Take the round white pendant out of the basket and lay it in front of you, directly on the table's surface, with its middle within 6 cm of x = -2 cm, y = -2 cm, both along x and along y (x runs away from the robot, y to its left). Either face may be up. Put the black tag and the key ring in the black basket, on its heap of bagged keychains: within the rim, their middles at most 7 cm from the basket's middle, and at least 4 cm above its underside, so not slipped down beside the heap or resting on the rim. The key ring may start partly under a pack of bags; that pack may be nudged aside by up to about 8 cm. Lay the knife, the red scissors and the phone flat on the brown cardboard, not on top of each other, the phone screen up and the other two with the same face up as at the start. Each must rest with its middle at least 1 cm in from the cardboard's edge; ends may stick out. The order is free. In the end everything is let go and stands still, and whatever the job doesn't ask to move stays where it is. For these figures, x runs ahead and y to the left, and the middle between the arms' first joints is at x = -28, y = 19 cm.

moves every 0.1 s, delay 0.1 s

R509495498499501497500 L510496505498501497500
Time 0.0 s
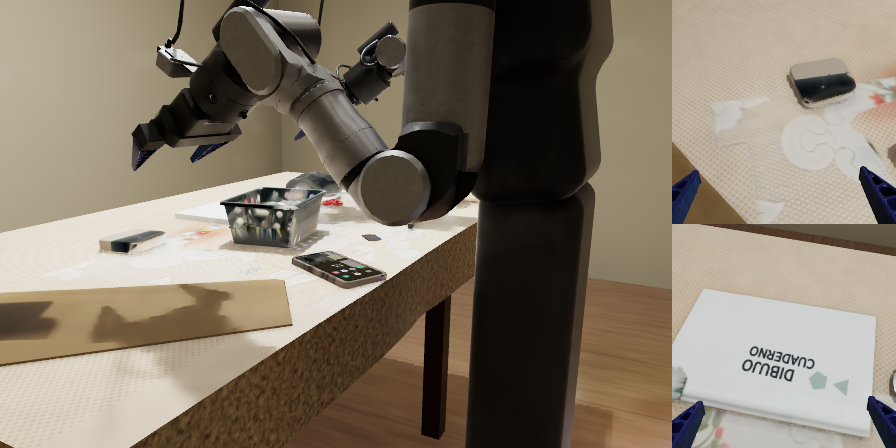C513 R476528603421557522525496597104e584507560 L432528473435556552561499579104e518527411

R518490495498503494500 L520493511496502495500
R532479493498505490500 L535483522493505492500e462491511
R543473490496506487500 L547479528490507489500e428476500
R548467489495507486500 L552474532488509489500
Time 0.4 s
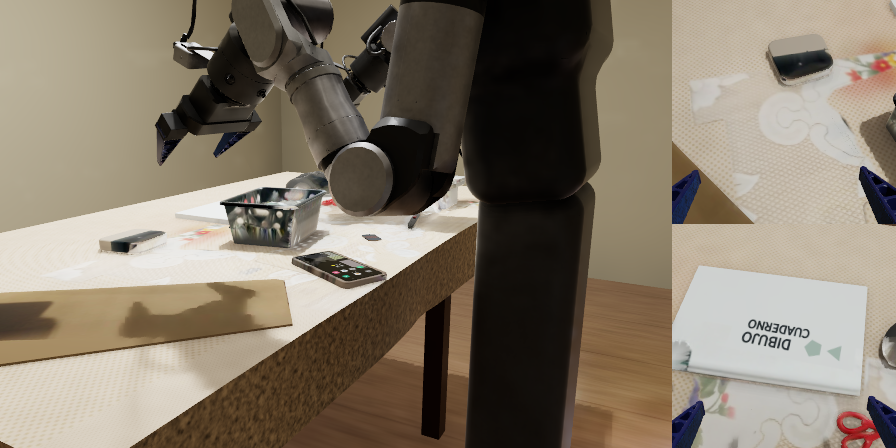C513 R487524601430568524530498595104e586503564 L443525479444567549564497577104e507522413

R549465488495507486500 L553475531486509490500
R550465488495507485500 L559478526481508487500e387362513
R550465488494508485500e514450526 L563478523478506486500e420366547
R547467489493508487500e528435526 L556475520478504489500e456387565
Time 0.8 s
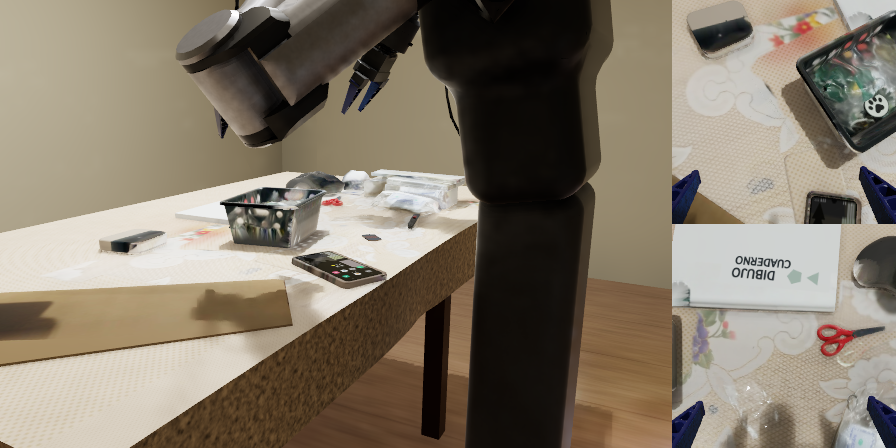C513 R508512595450584522540499592104e588491572 L465517493464581546573495568104e472494413

R547472491494507487500 L551473524481505491500e486416570
R535482494495505490500 L534479522489505495500
R523487497497504493500e515466503 L522488515493503496500
R511495499498502497500e509481501 L510495506496501498500
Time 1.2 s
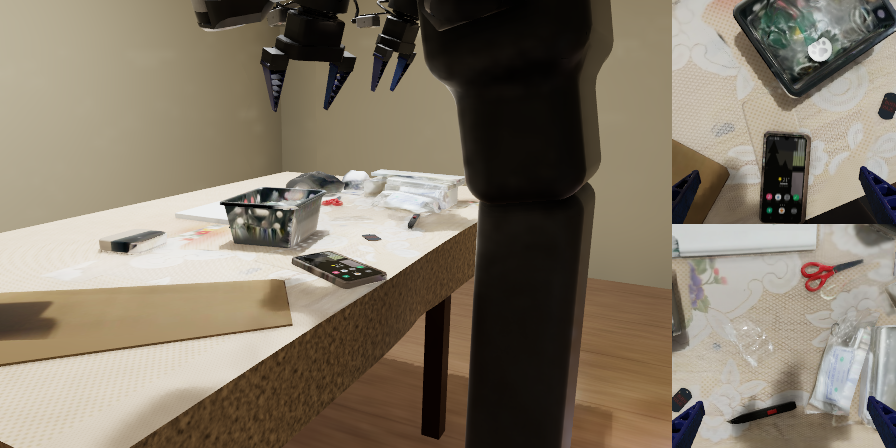C513 R524501591466592519547500588104e597470579 L484509501477593528578500563104e463465434

R504499501 L503498503e500489502
Le499492497
hold
hold
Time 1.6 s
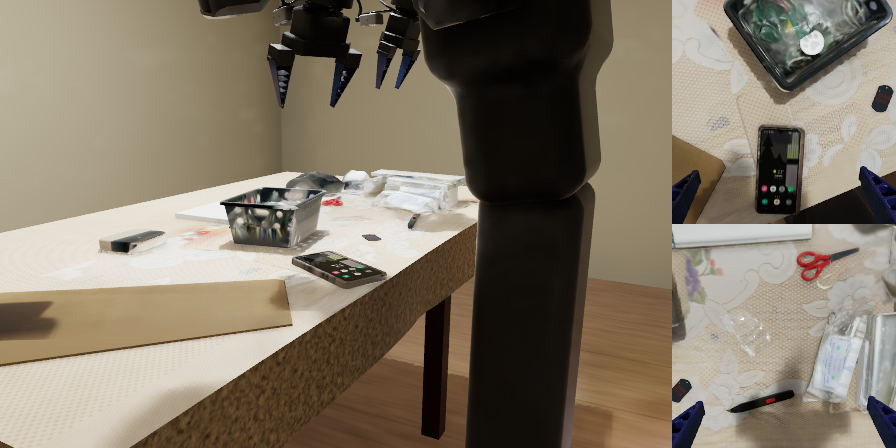C513 R526500591468593518548500588104e599466579 L485508502478594526578500563104e464461437

hold
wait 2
R499512505500499500460 L505508505501502500460
R499523511500498499460 L510517510502503501460
R500542519499497498460e514506495 L521532518502507502460e504504511
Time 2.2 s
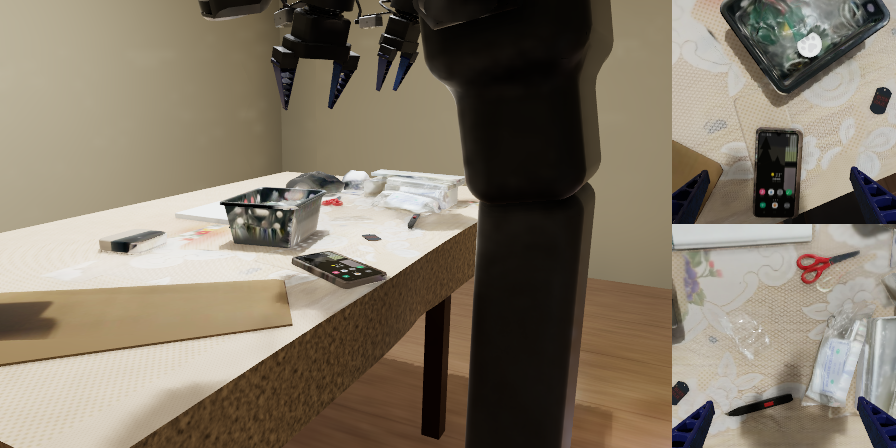C513 R525503593467593518547500588082e600468578 L486510504478594528579500562083e464462438

R500555525499496499460e516506494 L527542524503509502472e507506516
R504565528499497497460 L530548526503510503484
R502566528499496497460 L532550527503511503494
R500565528498496498471 L532551527503511502500
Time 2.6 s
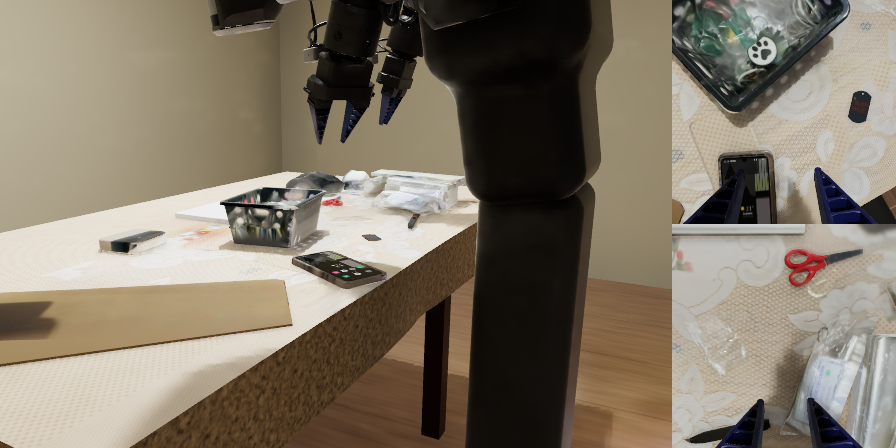C513 R524524603467593516541499591021e604473576 L497526515479591536586500552046e467468445

R500565528498496498487 L531551527503510502500e518525521
R500562527499496499500 L531551526503509502500e520526520
R500560525499496499500 L530552526503510502500
R500545517 L525553522502508501500
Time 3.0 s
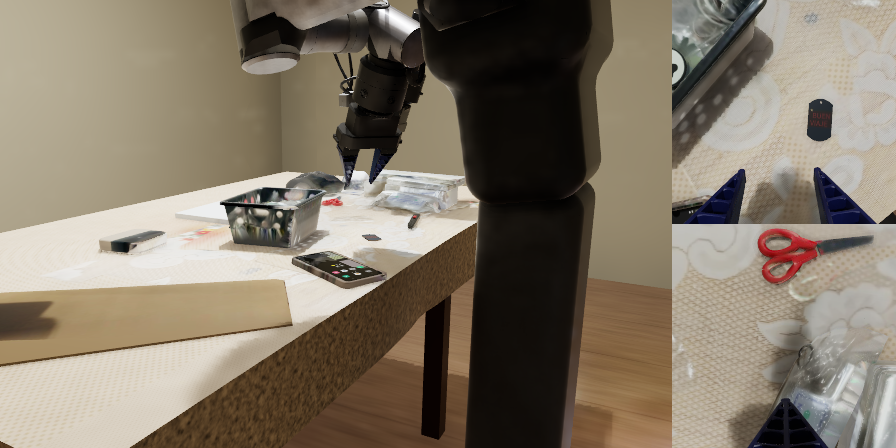C513 R524550615467594512534500594000e600483574 L510546527482588544592500538046e475478453

R500531510 L519553517502506501500
R498513505 L510542508501503500500
R499504501 L503530501
R498499500 L499514500
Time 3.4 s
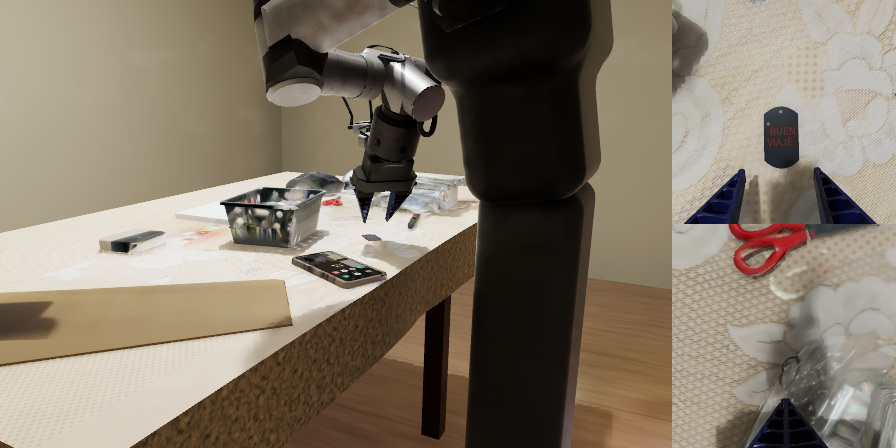C513 R524561618468594511534500594000e596487573 L517565533485587548595500531046e482488457

L500505499
hold
hold
R496513501 L500507504
R492526503 L499514507
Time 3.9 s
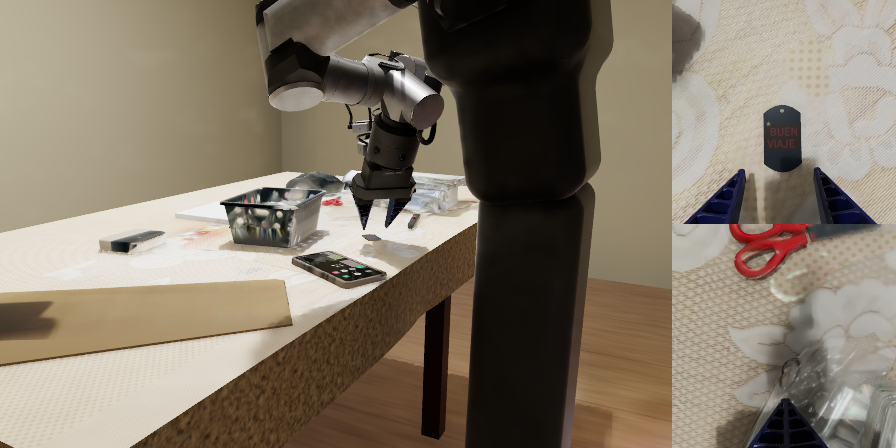C513 R523562619468594512533500594000e595488573 L517567533485587548595500531046e483489457

R492527501500499499500 L499514506
R494520502 L498510505
R495514502 L499507504
R497512501 L499507503
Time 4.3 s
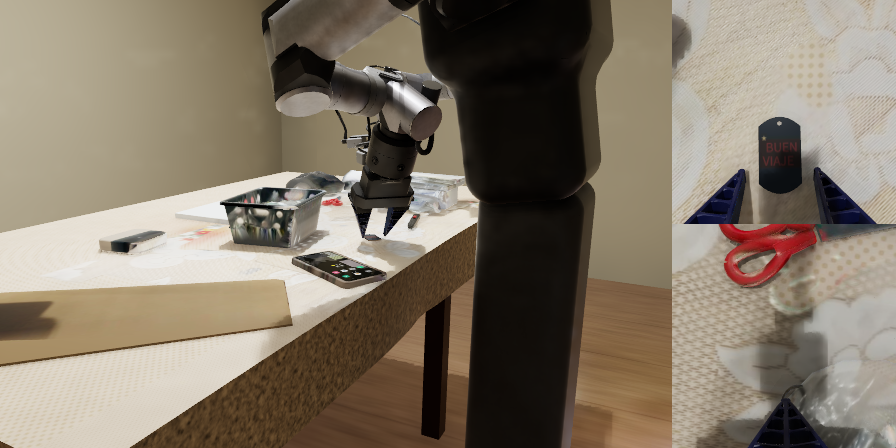C513 R521571619468594512532499595000e590491572 L516572536485587547595500531046e485491458

R498506501 L500505502
L500502501
hold
L500502499
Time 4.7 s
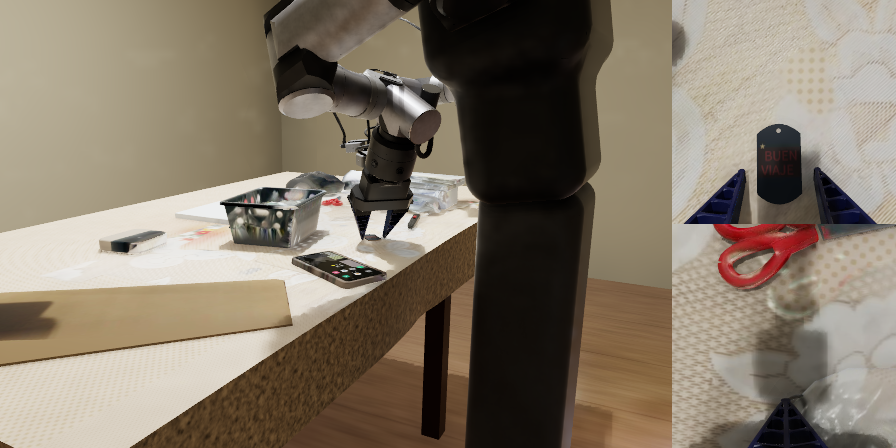C513 R520573620468594512533499595000e588492571 L516573537485586548595500531046e486492458

L500502499
hold
L500501499
L500501499
L500502499
L500502499
L500501499
L500501498
L500502498
L500502499500500500474
R500502499 L500501499500500500474
R495502505 L501501499499500500484
R491501510 L500499500500500500493
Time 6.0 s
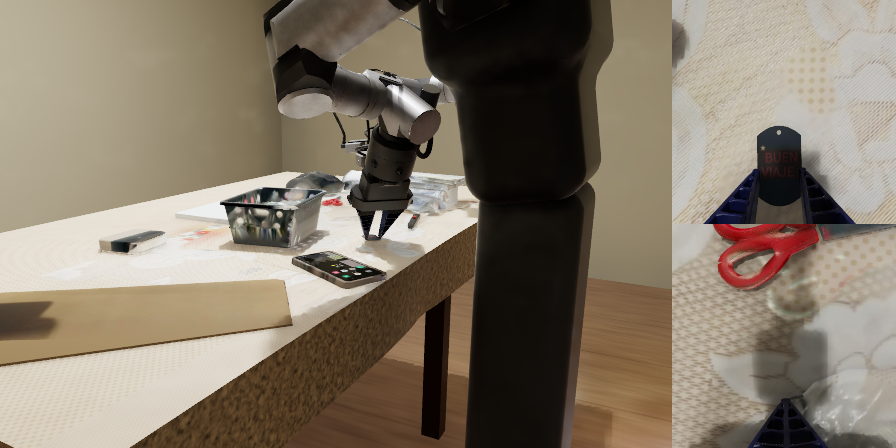C513 R519573620468594512532499595000e587492571 L516573537485586548595500531028e485492458

R489501512 L500498500500500500493
R489502512 L500499499500500500493
R488502510
R486500509
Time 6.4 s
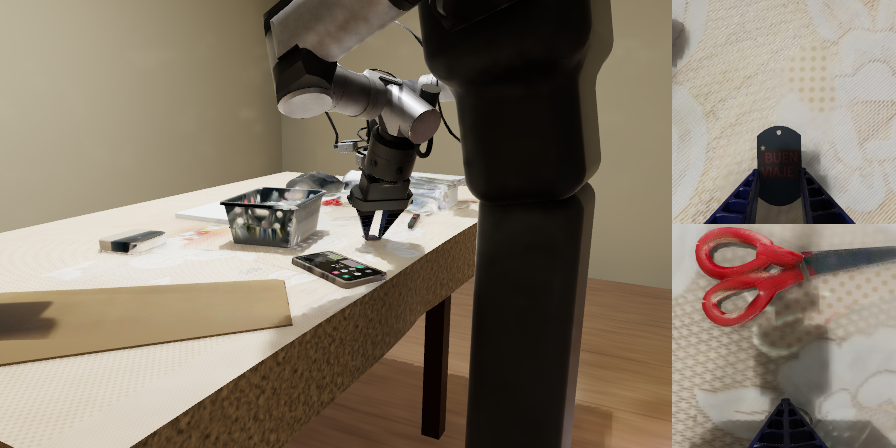C513 R515573625468594512532499595000e579492572 L516573536485587548595500531028e485491458

R484500504
R484500500
R491500499
R498500499
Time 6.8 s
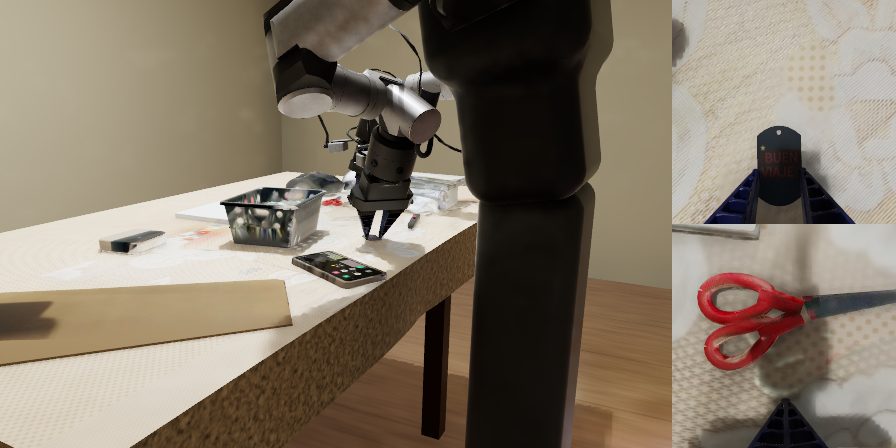C513 R509573626468594512532499595000e571490572 L516573536485587548595500531028e485492458

R504491499
R507481498
R504484500
R500494501
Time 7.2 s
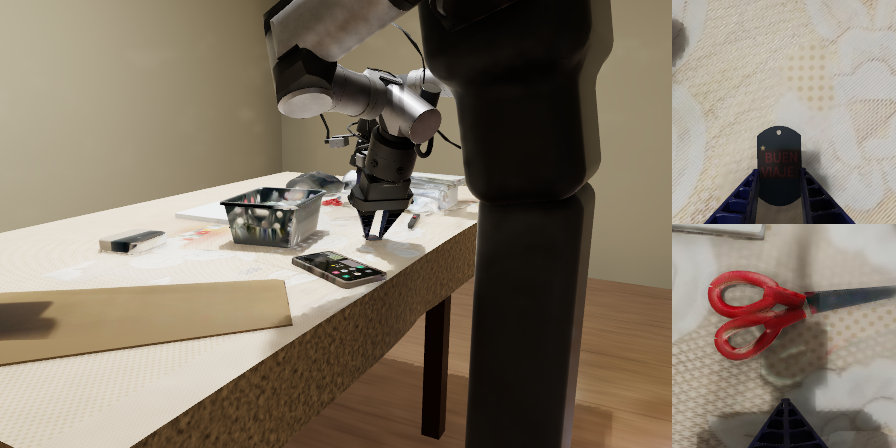C513 R510570625469594512532499595000e574490573 L516573536485587548595500531028e485491458

hold
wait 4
R508495497 L501489495
R516491493 L503480489
R526486488 L508463481
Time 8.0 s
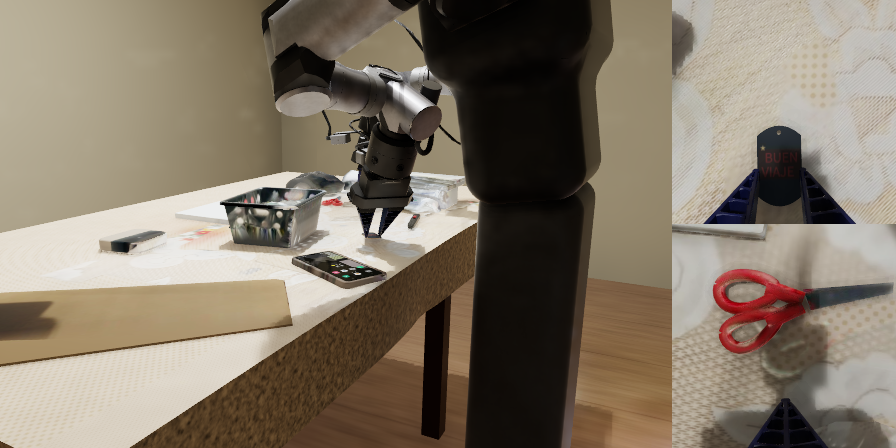C513 R512568624468594512533500594000e578489573 L516570535484587547595500532028e484490457

R532482483 L510452475
R528485486 L493449479
R519490489 L474454484
R508495494 L451472497e475486471
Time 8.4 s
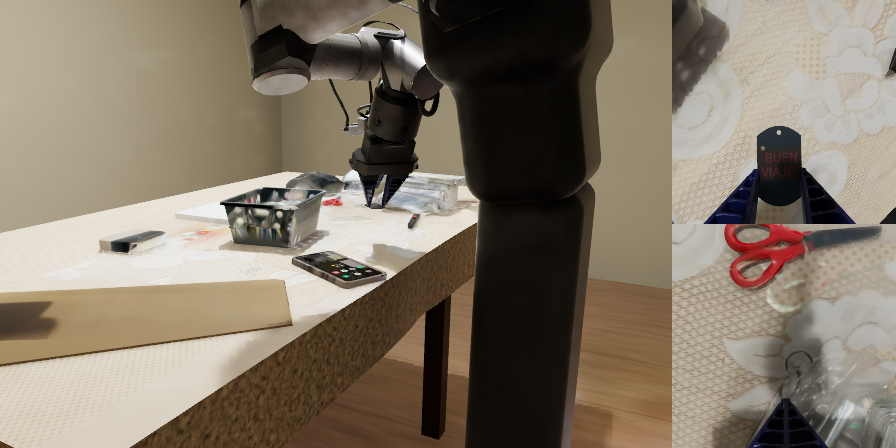C513 R522562619468594512533499594000e593488573 L514553526485587547595500531028e476483453

R503498498 L443488508e481494470
L436499511
L435500513
L433501513
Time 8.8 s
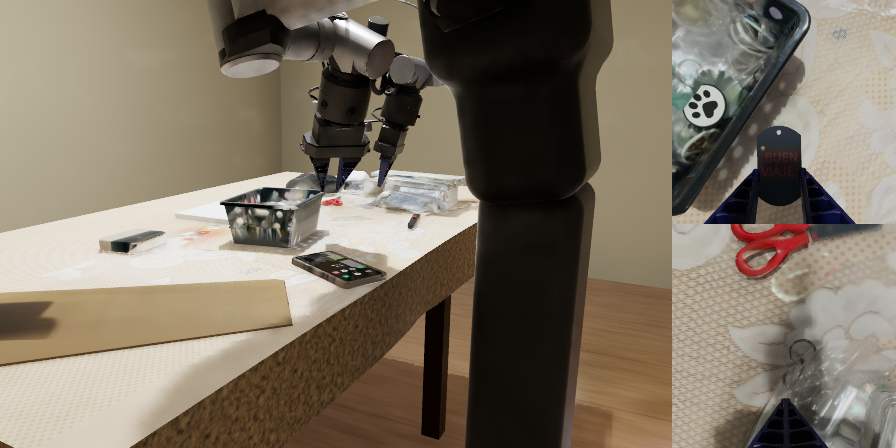C513 R524561618468594512532499595000e595487573 L491547528485587548595500530028e468478442

L433500513
L438505512e500505496
L442512512e503510501
L468521506
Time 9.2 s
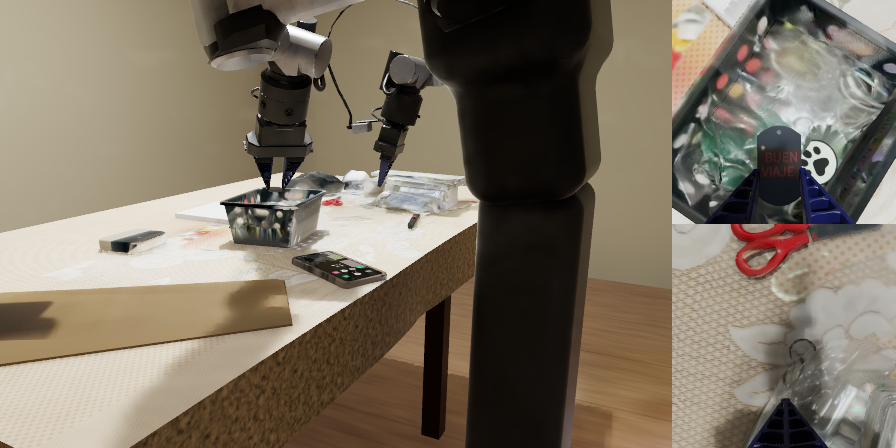C513 R524561618468594512532499595000e595487573 L466549533485586548596501530028e467477438

L488523501
L501520500
L500515499
L500508500
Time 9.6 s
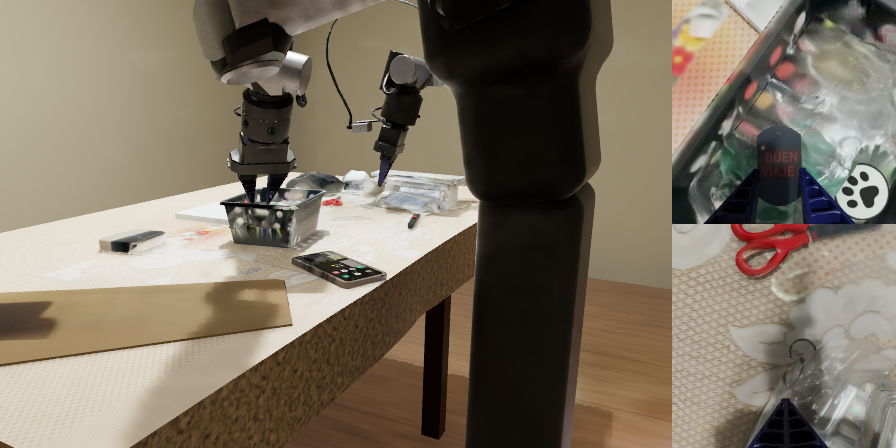C513 R524561618468594512532499595000e595487573 L460556534485586548595500531028e468481439

L501504499
hold
hold
R495507505499498498500 L500501500500500500529
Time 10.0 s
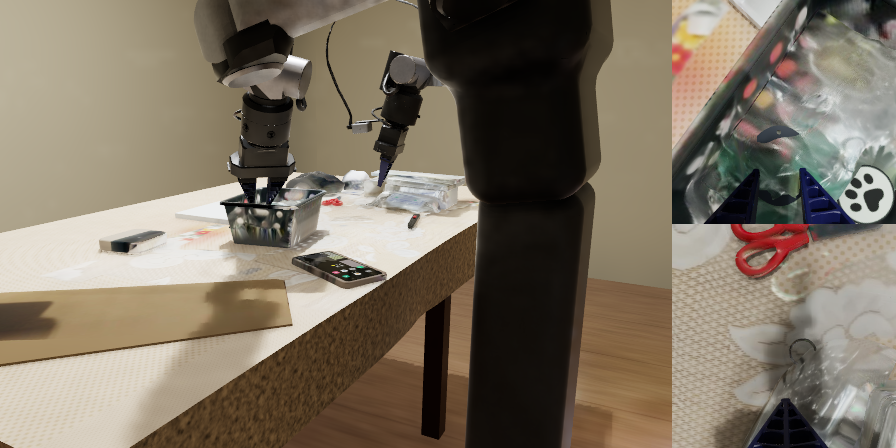C513 R524561618468594512532499595000e594487573 L460557534485587548595500531028e468481439

R490513510498496496500 L500500500500500500529
R485521513498495494500 L502487496499500500520
R483526515498494494500 L504474492499500500505
R488522509498497496500 L517471475495497498500
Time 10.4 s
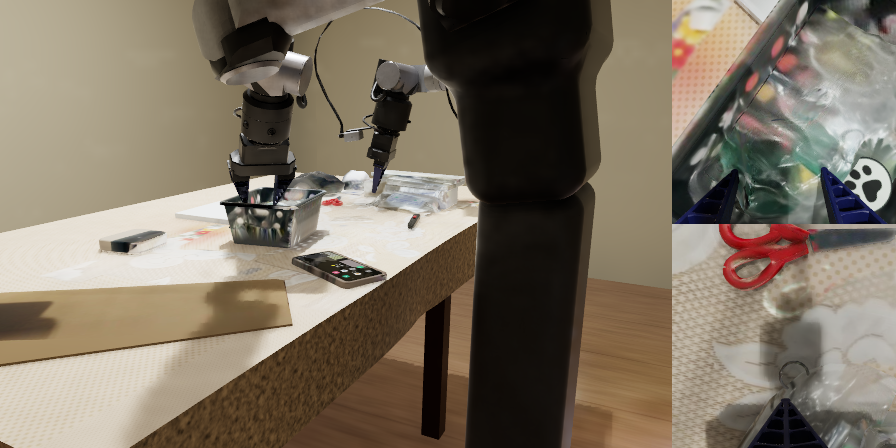C513 R520567622473596508526500597000e584488574 L460555533484587546595500532055e468480438

R495514504 L531476457490494496500
R498510502 L541494449487494495500
R497509501 L544509447486493494500e501510492
R498505501 L546519443484492493500e504519493
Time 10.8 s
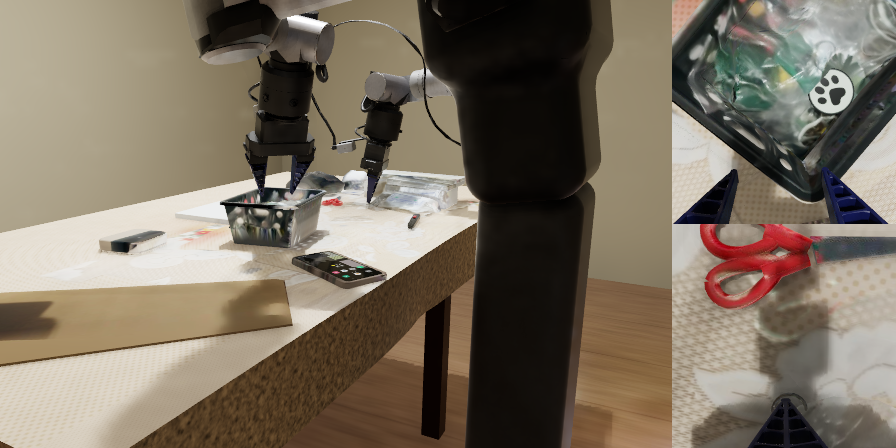C513 R517573624475597506525500597000e574489573 L472549515486594531591500541056e465476433

R500503500 L546519445485492492500
R495503498 L544517447486492491500
R489503498 L543518446486492491500
R485503497 L532513460489494493500
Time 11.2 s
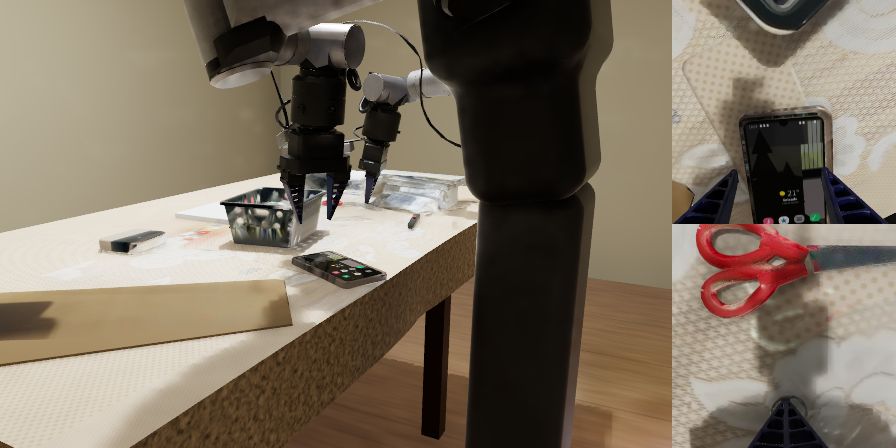C513 R515573625475597507525500597000e571488573 L490557492494599509585500553056e466482430

R486503497 L522509472492496495500
R492503497 L510504487497498498500
R497503497 L504502495
R503496497
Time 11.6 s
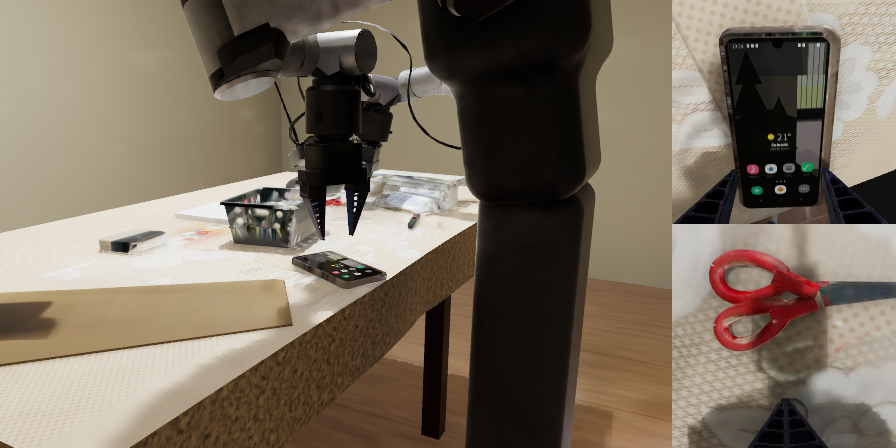C513 R511573625475597507525500597000e567487572 L498560483500600500582500557056e467485428

R507488496
R511486499 Le497490503
R510487500 Le496489504
R507494499
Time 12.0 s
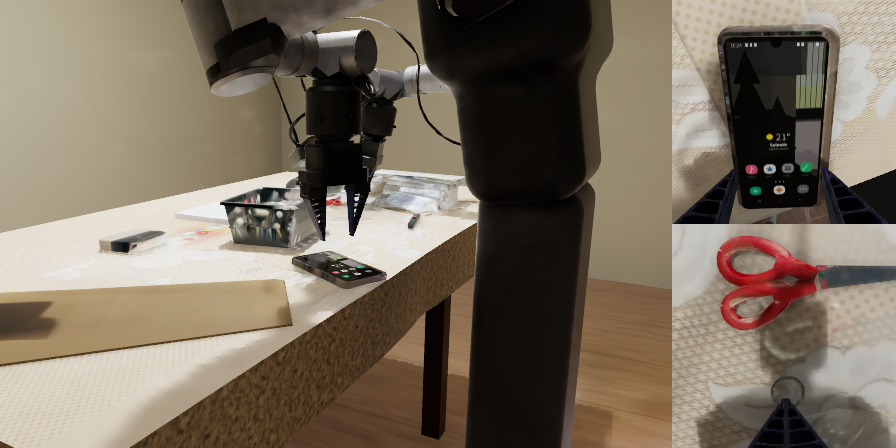C513 R514569623476597506525500597000e571487573 L498560483500600500582500557056e466484429

R502497500
hold
hold
hold
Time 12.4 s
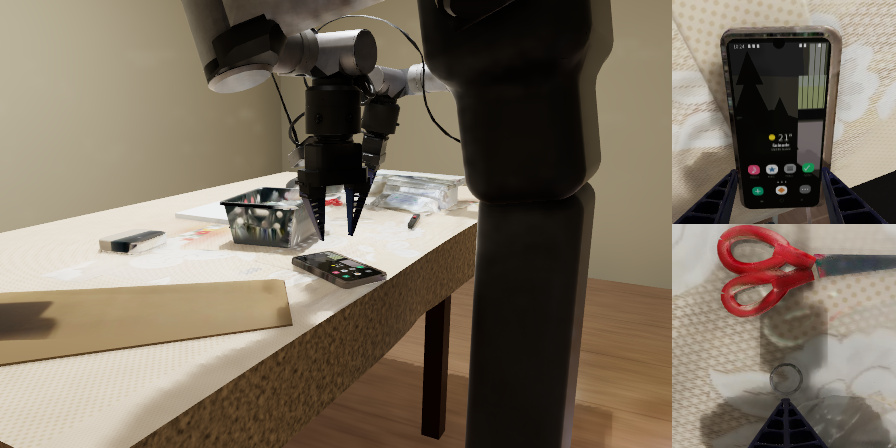C513 R516568623476597506524500597000e574487574 L498560483500600500582500557056e466483429

hold
hold
hold
hold
R498504501500500500537 L501507500500500500540
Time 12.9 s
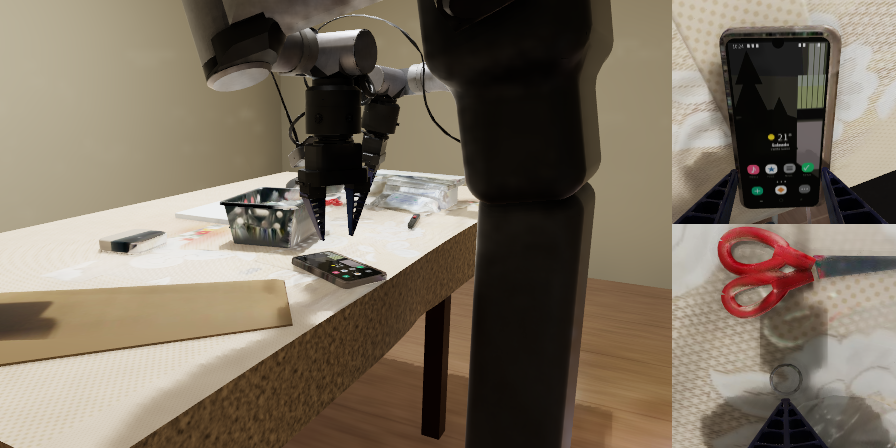C513 R516568623476597506524500597000e574487574 L498560483500600500582500557056e466483429

R497508501500500500537 L501514500500500500540
R497509501500500500528 L501520499499500500535
R498508501501500500509 L501523499499500500517
R498507501 L501520499500500500506
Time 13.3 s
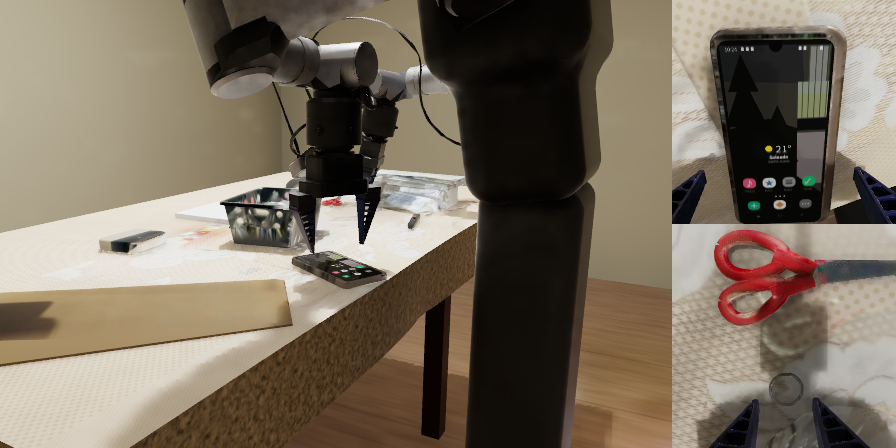C513 R514570624475597506525500597036e572488573 L498566483500600500582500557099e467485429

R499507500 L500515499
R501507500 L500511500
R499505501 L500511500
R500504500 L500507500
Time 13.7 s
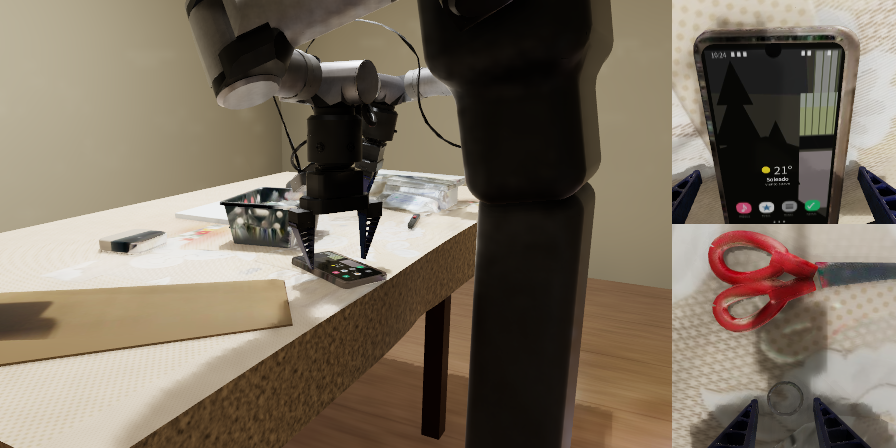C513 R514572624475597507525500597037e571488573 L499571482500600500582500557102e468488429

R500502500 L500503500
hold
hold
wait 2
R500501500500500500478 L500500500500500500460
